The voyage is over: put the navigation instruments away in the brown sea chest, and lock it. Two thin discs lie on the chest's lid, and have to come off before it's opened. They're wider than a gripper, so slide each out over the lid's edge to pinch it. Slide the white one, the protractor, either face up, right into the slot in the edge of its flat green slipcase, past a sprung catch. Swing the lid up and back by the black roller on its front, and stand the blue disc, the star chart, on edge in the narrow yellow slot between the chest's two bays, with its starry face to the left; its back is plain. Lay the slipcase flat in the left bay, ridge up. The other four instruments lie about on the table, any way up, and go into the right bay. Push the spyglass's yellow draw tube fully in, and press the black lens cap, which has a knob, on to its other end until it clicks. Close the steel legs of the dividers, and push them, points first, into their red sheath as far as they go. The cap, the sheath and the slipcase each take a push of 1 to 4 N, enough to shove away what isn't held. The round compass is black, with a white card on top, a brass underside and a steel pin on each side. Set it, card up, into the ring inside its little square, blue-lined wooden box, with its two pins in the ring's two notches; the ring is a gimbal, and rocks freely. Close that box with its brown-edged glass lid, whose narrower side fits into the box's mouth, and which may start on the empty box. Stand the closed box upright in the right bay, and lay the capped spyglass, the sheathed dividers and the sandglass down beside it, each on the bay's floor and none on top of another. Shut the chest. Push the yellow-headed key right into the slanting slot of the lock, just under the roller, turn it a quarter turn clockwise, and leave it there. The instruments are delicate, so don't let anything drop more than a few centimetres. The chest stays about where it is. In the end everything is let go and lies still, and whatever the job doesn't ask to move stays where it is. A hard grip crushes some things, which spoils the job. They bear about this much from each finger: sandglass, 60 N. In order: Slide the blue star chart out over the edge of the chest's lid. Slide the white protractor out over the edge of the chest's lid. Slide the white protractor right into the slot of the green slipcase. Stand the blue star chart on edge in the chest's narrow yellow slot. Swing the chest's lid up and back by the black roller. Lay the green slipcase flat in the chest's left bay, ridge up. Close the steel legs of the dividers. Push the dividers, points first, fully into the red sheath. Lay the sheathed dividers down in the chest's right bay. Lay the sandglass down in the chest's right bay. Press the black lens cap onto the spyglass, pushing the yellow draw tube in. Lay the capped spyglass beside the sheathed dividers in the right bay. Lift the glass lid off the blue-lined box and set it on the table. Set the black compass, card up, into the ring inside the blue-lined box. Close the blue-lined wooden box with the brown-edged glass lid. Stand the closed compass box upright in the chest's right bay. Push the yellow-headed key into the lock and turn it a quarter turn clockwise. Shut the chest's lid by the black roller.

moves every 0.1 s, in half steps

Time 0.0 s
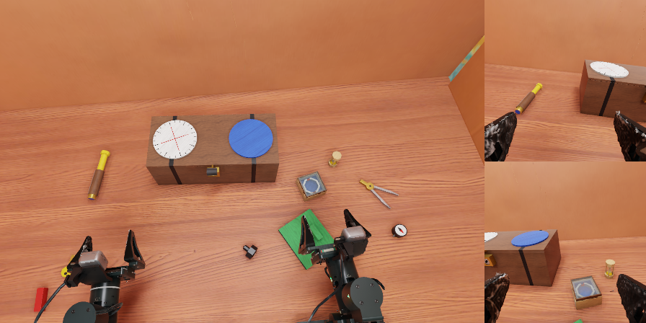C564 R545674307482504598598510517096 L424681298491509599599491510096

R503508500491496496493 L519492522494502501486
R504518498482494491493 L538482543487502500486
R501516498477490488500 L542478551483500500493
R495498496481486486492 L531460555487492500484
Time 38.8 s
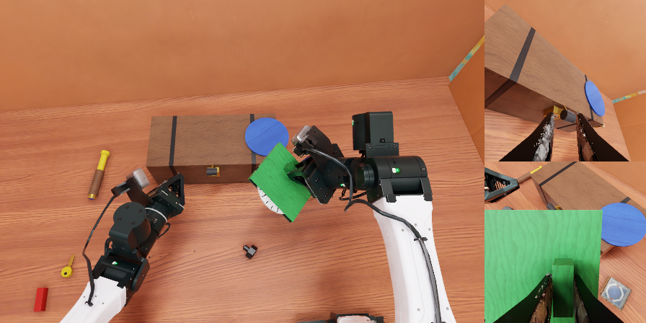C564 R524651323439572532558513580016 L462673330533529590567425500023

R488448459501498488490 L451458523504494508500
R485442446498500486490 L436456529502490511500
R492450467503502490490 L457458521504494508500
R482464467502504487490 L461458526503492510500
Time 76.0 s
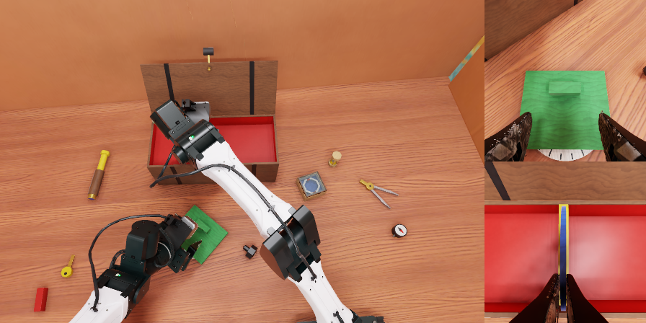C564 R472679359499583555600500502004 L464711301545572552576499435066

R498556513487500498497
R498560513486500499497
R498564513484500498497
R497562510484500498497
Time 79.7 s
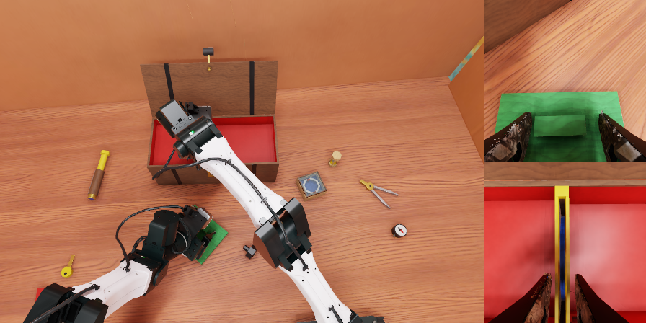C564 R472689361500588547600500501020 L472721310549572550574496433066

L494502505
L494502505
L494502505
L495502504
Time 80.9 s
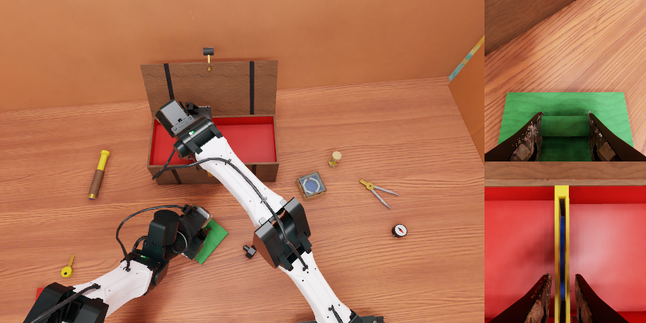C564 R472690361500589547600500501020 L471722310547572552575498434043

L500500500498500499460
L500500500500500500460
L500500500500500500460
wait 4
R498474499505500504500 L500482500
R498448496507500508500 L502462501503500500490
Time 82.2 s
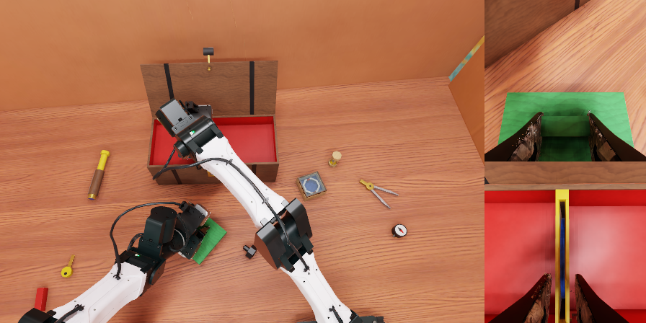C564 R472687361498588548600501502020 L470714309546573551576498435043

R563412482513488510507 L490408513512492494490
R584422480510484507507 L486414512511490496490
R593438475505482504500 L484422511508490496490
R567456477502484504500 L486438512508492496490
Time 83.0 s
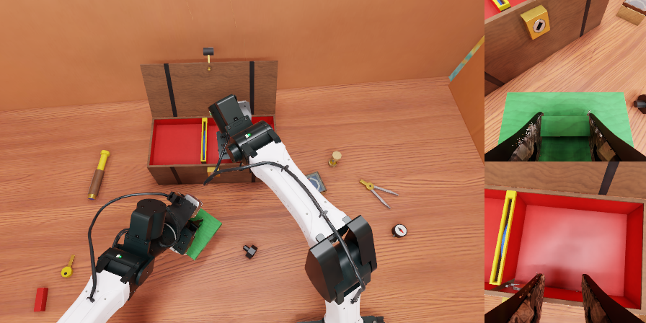C564 R497678357492586551599502513031 L468696310543572555580497440043

R558468476505480506506 L481434518510488497490
R561478471505476506506 L477438521507486498490
R578486466502476504500 L475428527508484496490
R560480473504480505500 L479436522510486497490
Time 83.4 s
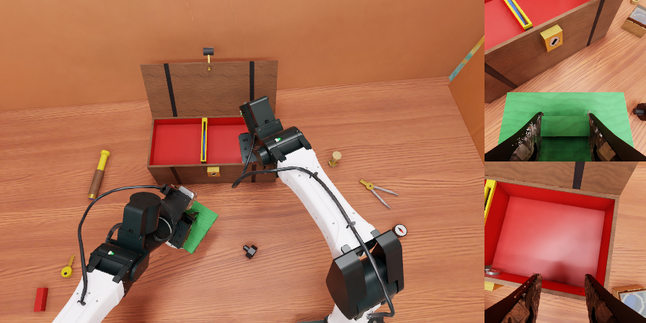C564 R509677355488585551598502520037 L466689313540571557583497445043

R553480472505478506505 L479438524510486497490
R555488469505474506505 L475440527507484498490
R573492465504474505500 L473434533507482498490
R553488472504478505500 L477448528507484498490
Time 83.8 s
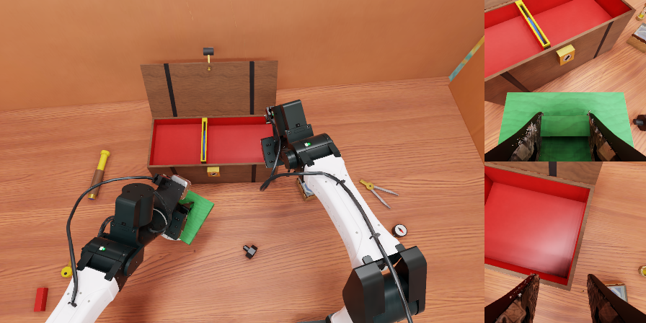C564 R521678352485585550596502527041 L464681317537569562587498450043

R549488471506476505506 L477458531504484498490
R553494469506474505506 L474464535501482498490
R571498465505474506500 L472458544501480498490
R550490473508478506500 L478462533504484498490
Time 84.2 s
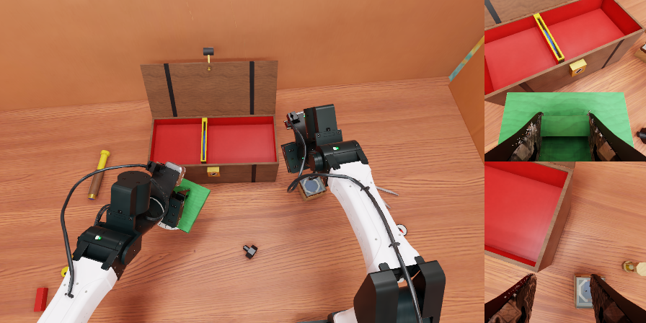C564 R531679350482586548594502533047 L462677321534569564590498456043

R543492472508476506505 L477466535504482498490
R547496470508474506505 L475470541501480498490
R564502468508474506500 L472468551501478498490
R543498472508476506500 L474474538503482500490
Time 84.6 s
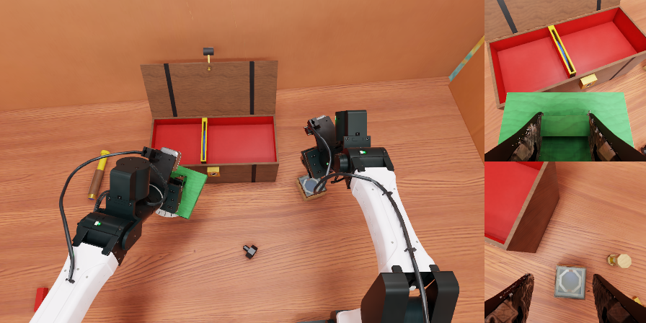C564 R544682348478585547592502540051 L460673328528569567593497463043

R539498471508474506505 L474476538503482500490
R543500469508472506505 L475478544503482500490
R561506465508474506500 L474478555503478500490
R540504470508476506500 L475484541501482498490
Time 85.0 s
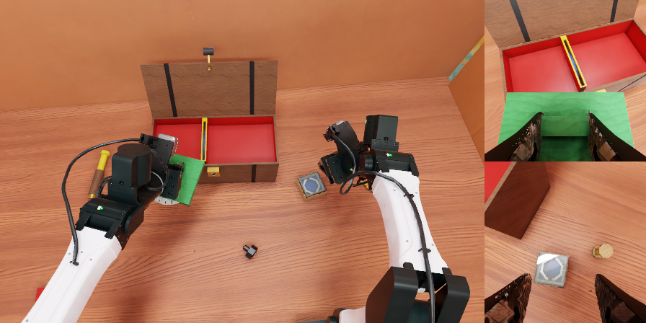C564 R555683345475585547588501547056 L459671335523569569595497470043

R536508472508474506500 L476486542503482500490
R540514470505472506500 L474486548504482498490
R557524467504474508500 L475488557504480498490
R537522477504478508500 L477488545503484500490
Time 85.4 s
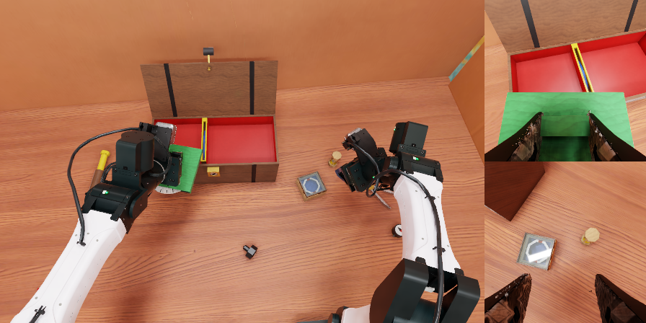C564 R566686342471585545585501553056 L457672342519569570597496477043

R536520482507476508506 L478488546506484499490
R542518481508474506506 L477490551506484499490
R559520481508474506500 L477494558506482499490
R542508491512478504500 L478496543503484500490
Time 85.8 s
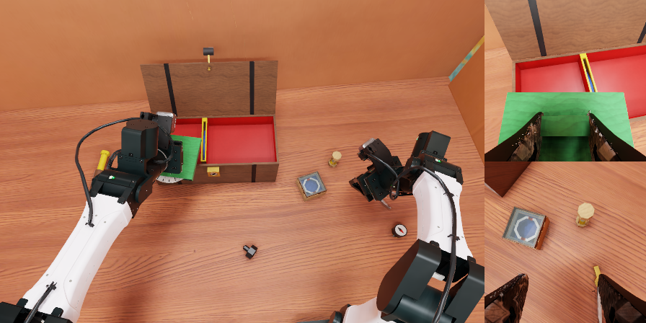C564 R576692338467585540580503560061 L456673350515569571598496483043

R541504495515478504500 L479498544504484498490
R545506493514476505500 L479498549506484499490
R562516491514476505500 L480504557506484499490
R544512495514480505500 L479504542504486501490
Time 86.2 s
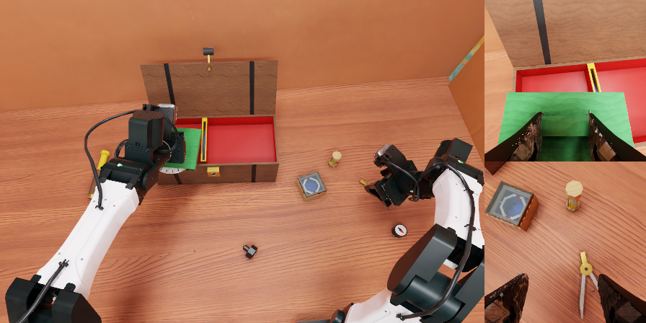C564 R586697336464585538575503566061 L456676357511569571599496488043

R541514495515480504500 L480504540506488499490
R544516495515480504500 L481504546506488499490
R555524493514480505500 L481508553506486499490
R540520493511484506500 L482508541503488500490
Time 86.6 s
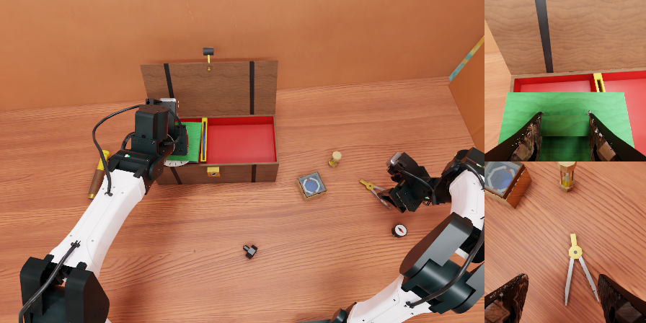C564 R595702334460584536570502572061 L456679363509569572600496492043

R532514497512484504500 L482506534503488500490
R524508501514486505500 L481498533506490499490
R526508502514488505500 L482496531506490499490
R521508498511492506500 L481498528504492501490
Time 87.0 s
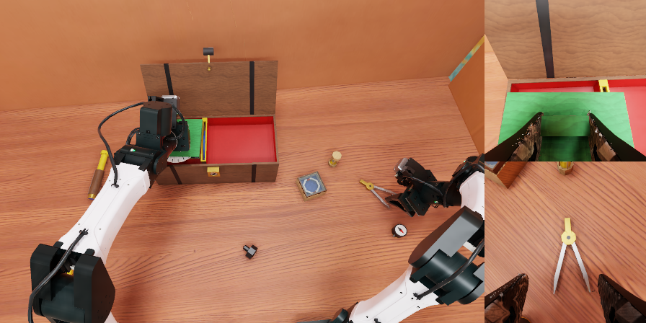C564 R601706333458584534565501576061 L456682367507569572600495495043

R516504499511492506500 L482498524504492501490
R512500501511494506500 L483496522504492501490
R510500503511496506500 L482494521504492501490
R509498502508496506500 L482492521504492501490
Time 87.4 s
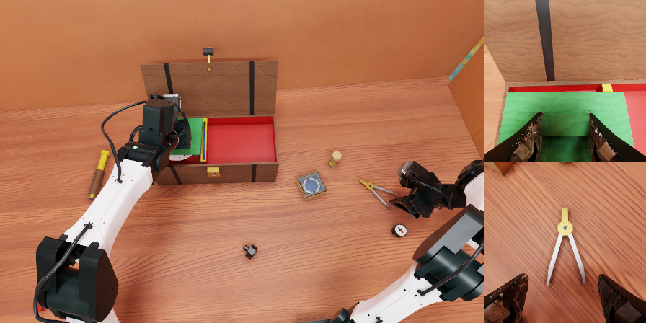C564 R604708332458584534563500578061 L456683369506569572600495496043

R507498500508498506500 L483492520504494501490
R509500502508498506500 L483492520504494501490
R506498502508498506500 L484492515504494501490
R500494503508500506500 L483490512504494501490
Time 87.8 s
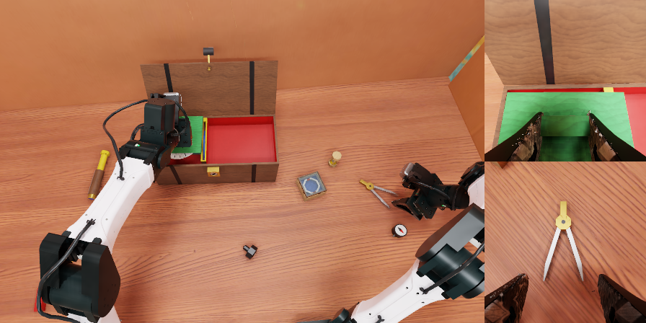C564 R606710332457584533561500579061 L456684371505569572600495497043

R498492503508500506500 L482488511504494501490
R495490504508502506500 L483488510504494501490
R495490504508502506500 L483488510504496501490
R495490504507502508500 L483488510504496501490
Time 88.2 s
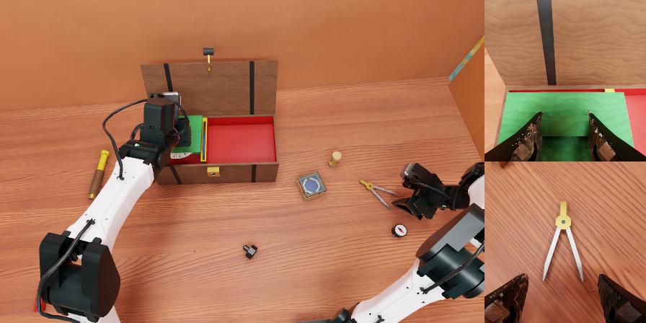C564 R606710332457584534561500579061 L456684371505569573600496498043

R496492502505502506500 L486490509
R496492502505500504500 L491494506
R496496502 L498498503
R496496499
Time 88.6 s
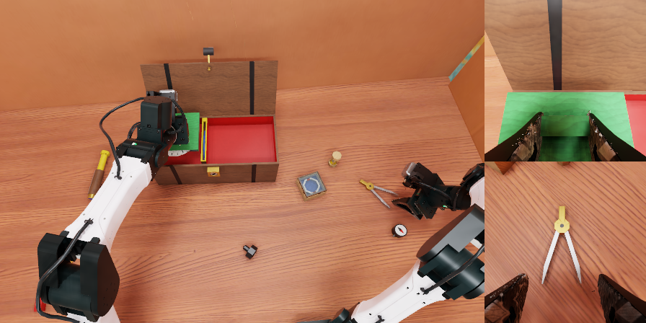C564 R606709332455582536561499579061 L454683372503567574600496499043

hold
hold
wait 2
L500522500494500501490
L500542500492500501490
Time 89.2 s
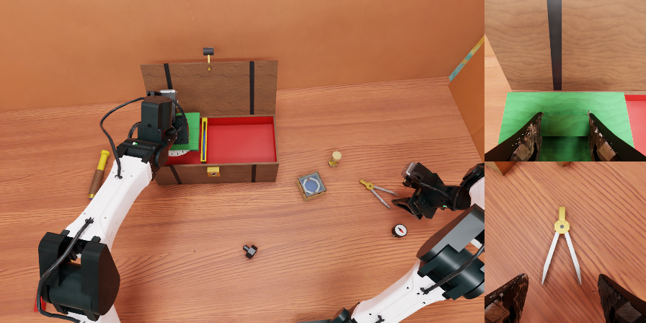C564 R606709332455581536561499579061 L454684373503568573600496499043

L498554499489500502490
L498542496490500503490
L499536494492500501490
L499532494492500501490
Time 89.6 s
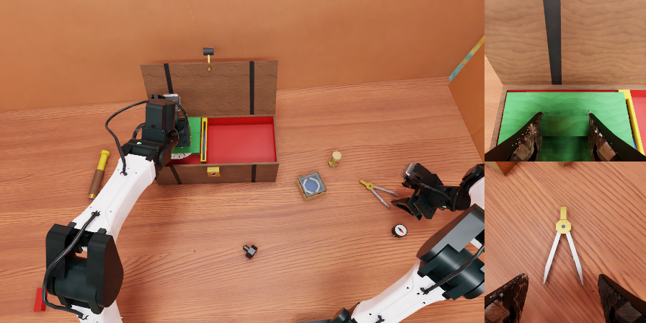C564 R605709332454581536561499579061 L454689373503571571600497500043

L498536493492500501490
L498536493492500501490
L498530493493500502490
L498530493493500502490
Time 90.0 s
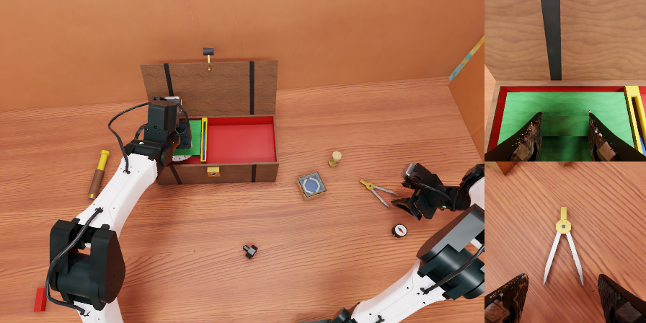C564 R605709332454581536561499579061 L454693373502572569600497500043

L498532493492500501490
L498532493492500501490
L498524493493500502490
L499516494
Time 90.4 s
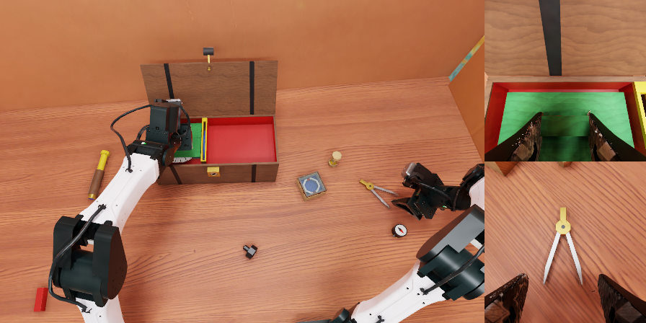C564 R605709332455581536561499579061 L454696373502574567600498500043

L499510494
L499508494
L499508494
L499508494
L499508494
L499506494
L501506496
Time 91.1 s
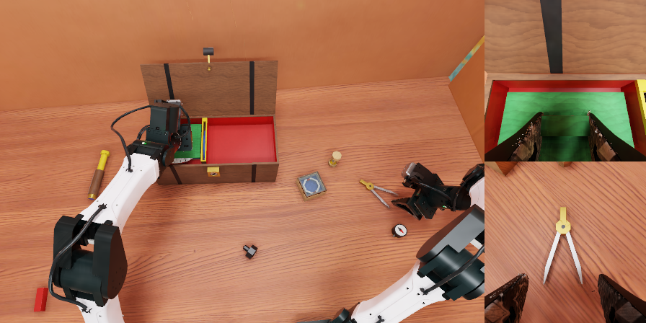C564 R605709332455581536561499579061 L453696372501575567600498500043

L500504497
L500504497
L501504498
L501504498
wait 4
L500502497500500500514
L500502497500500500513
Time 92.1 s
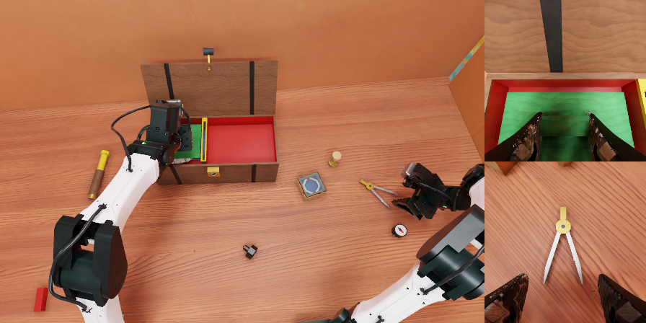C564 R606709332455582536561499579061 L453697372501575566600498500049

L500502497500500500511
hold
hold
hold
L502472497507500498500
